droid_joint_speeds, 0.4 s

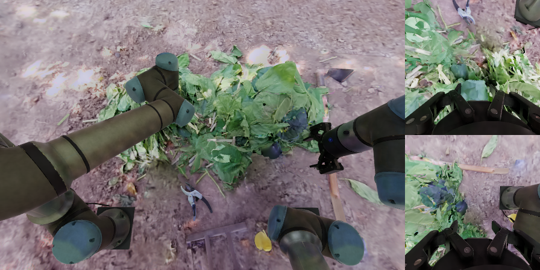R joints 76 -126 125 -90 -90 -104, 269 -341 502, 0 0 -100, -100 0 0, 88. L joints 51 -68 100 -107 -94 -52, 475 177 323, -25 11 -96, -23 96 17, 76. Camera 141 23 1041, 34 0 -94, 0 -100 0

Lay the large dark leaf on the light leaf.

[0.00, 0.00, 0.00, 0.00, 0.00, 0.00, 0.00, 0.00, -0.01, 0.00, 0.02, 0.00, 0.00, 0.60]
